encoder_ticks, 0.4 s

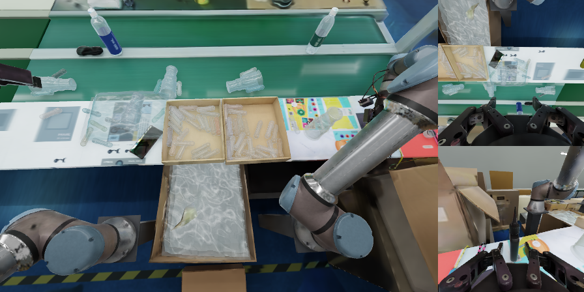R joints 46 -45 72 -59 -114 -14, 375 -717 70, -84 24 -50, 27 96 0, 54. L joints 72 -126 111 -102 -81 -16, 374 442 423, 48 0 -88, 0 100 0, 88. Camera 77 0 755, 36 -3 -93, -4 -100 2
2568,1537,2865,1373,746,1888,54,2863,614,3309,891,1122,1867,88

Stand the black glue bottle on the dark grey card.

2564,1512,2928,1331,732,1878,55,2863,614,3309,891,1122,1867,88
